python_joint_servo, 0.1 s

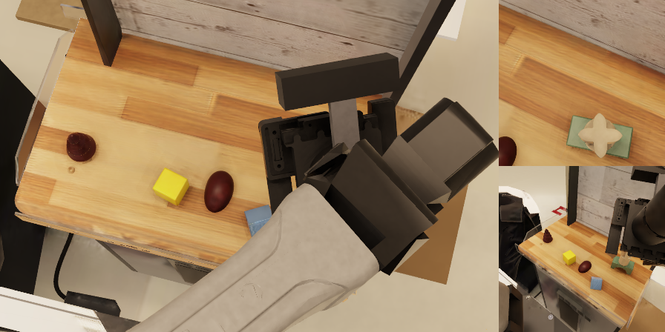R joints -36 80 62 -55 -32 -57, 255 -112 120, 51 29 -81, 44 -90 -4, 67. Camera 76 -87 768, 27 7 -96, 25 -97 0
arm.servo_j([-0.631, 1.403, 1.077, -0.953, -0.564, -0.994])
arm.gripper.move(0.067)

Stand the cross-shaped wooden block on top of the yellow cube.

arm.servo_j([-0.511, 1.473, 1.067, -0.771, -0.508, -0.842])
